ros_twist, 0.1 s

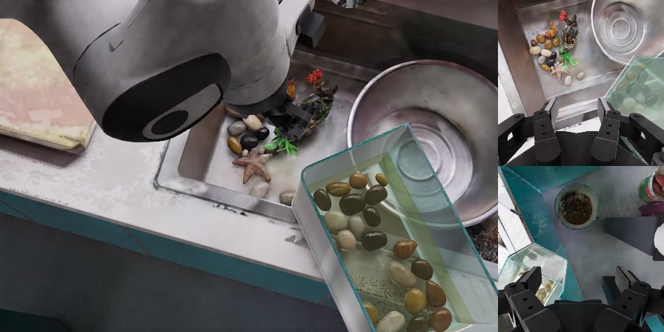R 333 -306 500, -1 -1 -100, -100 0 1, 85. L 528 66 347, 11 -11 -99, 7 -99 12, 49. Camera 297 -77 1031, 24 17 -96, 59 -81 0

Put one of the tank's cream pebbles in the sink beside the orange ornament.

right_twist: {linear: {x: 0.000, y: 0.000, z: 0.000}, angular: {x: 0.00, y: 0.00, z: 0.00}}
right_gripper: {position: 0.085}
left_twist: {linear: {x: -0.027, y: -0.124, z: 0.241}, angular: {x: 0.22, y: -0.11, z: -0.67}}
left_gripper: {position: 0.049}
